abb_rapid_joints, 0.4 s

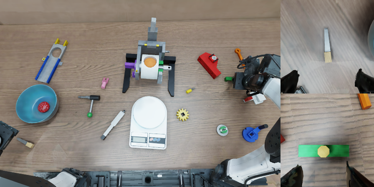R joints -23 105 60 -17 -8 -16, 390 -403 59, 49 -5 -87, -10 -99 0, 43. L joints 60 82 59 -52 0 0, 146 505 134, 13 22 -97, 87 -50 0, 63. Camera 65 26 792, 35 0 -94, -3 -100 -1
T_ROB_R: MoveAbsJ [-23.1,105.2,60.0,-16.6,-8.1,-16.4], vmax, fine, tool0;
T_ROB_R: g_MoveTo 43.4;
T_ROB_L: MoveAbsJ [60.1,82.4,58.6,-51.6,-0.1,-0.1], vmax, fine, tool0;
T_ROB_L: g_MoveTo 62.6;

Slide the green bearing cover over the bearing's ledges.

T_ROB_R: MoveAbsJ [-22.2,108.5,61.4,-14.2,-7.4,-15.6], vmax, fine, tool0;
T_ROB_L: g_MoveTo 63.6;
